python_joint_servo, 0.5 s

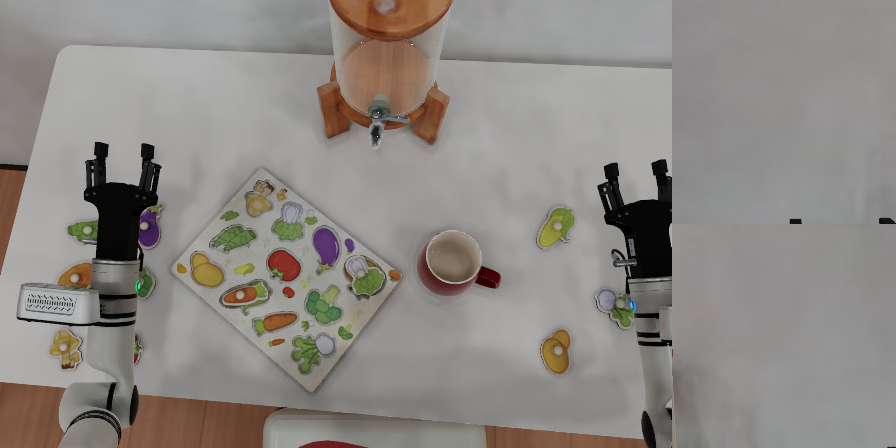R joints 10 116 -123 -8 36 -84 22, 417 -336 166, 98 8 16, 10 -99 -12, 59. L joints -11 -120 78 14 7 83 -24, 437 325 210, 96 -8 26, -11 -99 11, 59. Camera 156 18 836, 28 5 -96, 0 -100 -5
right.servo_j([0.172, 2.016, -2.143, -0.146, 0.627, -1.465, 0.381])
right.gripper.move(0.059)
left.servo_j([-0.195, -2.098, 1.357, 0.241, 0.124, 1.442, -0.418])
left.gripper.move(0.059)

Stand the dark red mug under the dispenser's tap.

right.servo_j([-0.194, 1.759, -2.190, -1.083, 0.597, -0.781, -0.002])
left.servo_j([0.187, -2.072, 1.590, 1.105, 0.252, 0.657, -0.823])
